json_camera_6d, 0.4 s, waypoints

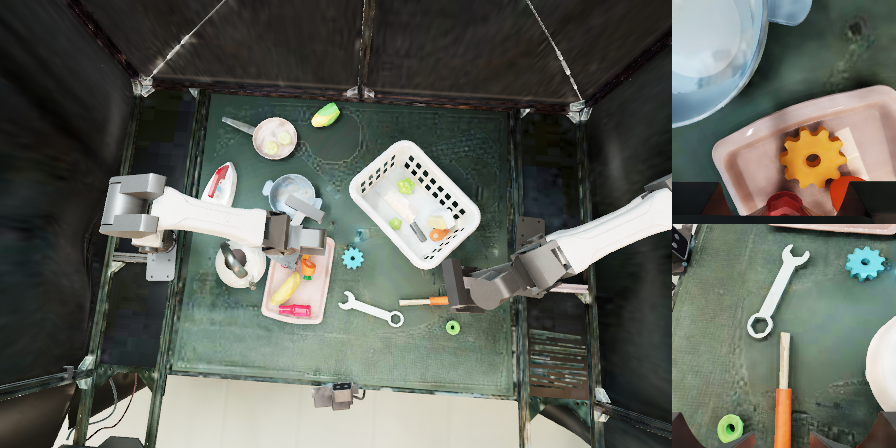R 272 164 935, -56 32 76, -8 -94 34, 48. L -126 93 1008, 5 14 99, 87 48 -11, 26. Camera 1030, 0 -21 -98
{"right": {"position": [0.272, 0.164, 0.935], "rotation": [-0.824, -0.131, -0.552, -0.077, -0.938, 0.338], "gripper": 0.048}, "left": {"position": [-0.126, 0.093, 1.008], "rotation": [0.488, -0.868, 0.093, 0.871, 0.477, -0.114], "gripper": 0.026}}

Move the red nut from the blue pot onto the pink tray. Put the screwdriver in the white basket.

{"right": {"position": [0.267, 0.170, 0.942], "rotation": [-0.853, -0.103, -0.511, -0.078, -0.944, 0.320], "gripper": 0.047}, "left": {"position": [-0.128, 0.094, 1.012], "rotation": [0.489, -0.867, 0.098, 0.871, 0.480, -0.105], "gripper": 0.037}}
